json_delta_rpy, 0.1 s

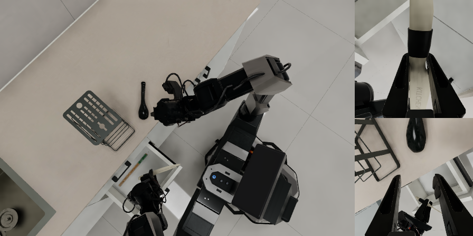R 321 -93 92, 61 16 -78, -60 -54 -59, 37. L 255 112 -116, 38 -54 -75, 70 -36 61, 21. Camera 174 37 802, 11 -20 -97, -88 -47 0

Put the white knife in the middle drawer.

{"right": {"position": {"x": 17.2, "y": -6.5, "z": -3.8}, "rotation": {"roll": -1.3, "pitch": 2.4, "yaw": -2.1}, "grip": 0.36}, "left": {"position": {"x": 8.9, "y": 14.8, "z": -22.3}, "rotation": {"roll": 4.2, "pitch": 0.7, "yaw": 4.9}, "grip": 0.00}}
